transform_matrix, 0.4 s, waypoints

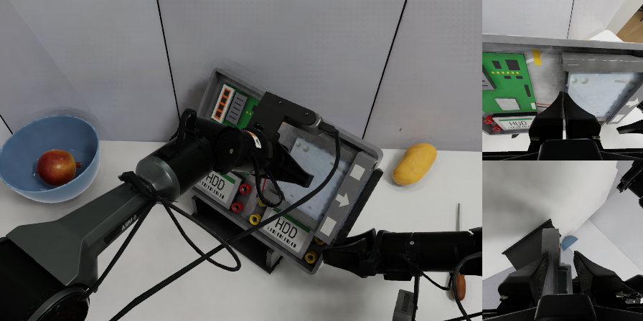R 345 -103 122, 17 88 -45, -63 45 63, 43. L 470 -13 200, 49 -43 -76, -59 -80 7, 0. Camera 28 19 774, 61 5 -79, 6 -100 -2
right matrix: -0.754 -0.633 0.173 0.345 -0.177 0.450 0.875 -0.103 -0.632 0.629 -0.452 0.122; gripper: 0.043
left matrix: 0.638 -0.593 0.491 0.470 -0.413 -0.802 -0.432 -0.013 0.650 0.073 -0.757 0.200; gripper: 0.000

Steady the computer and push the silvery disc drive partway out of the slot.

right matrix: -0.751 -0.638 0.171 0.344 -0.177 0.445 0.878 -0.102 -0.636 0.629 -0.447 0.122; gripper: 0.042
left matrix: 0.636 -0.628 0.449 0.428 -0.428 -0.771 -0.472 -0.067 0.642 0.108 -0.759 0.200
